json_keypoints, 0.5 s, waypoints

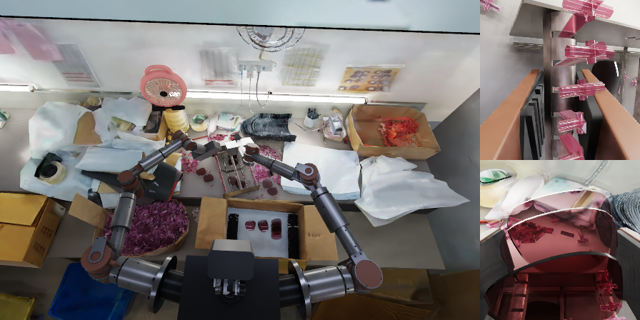R 735 22 280, 82 26 -50, 30 -95 0, 57. L 676 137 207, 39 -35 -85, 27 -84 47, 17. Camera -94 -12 1430, 52 0 -86, 4 -100 2
{"right": {"points": [636.7, -9.0, 340.6, 723.8, 59.1, 280.0, 747.1, -14.6, 280.0]}, "left": {"points": [629.7, 179.1, 309.4, 681.2, 121.6, 215.7, 671.3, 152.4, 198.5]}}

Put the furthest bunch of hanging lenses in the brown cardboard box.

{"right": {"points": [637.5, -8.2, 354.1, 725.7, 57.6, 293.7, 747.5, -13.0, 293.7]}, "left": {"points": [631.0, 180.5, 309.4, 682.6, 124.8, 215.0, 673.4, 153.1, 199.3]}}
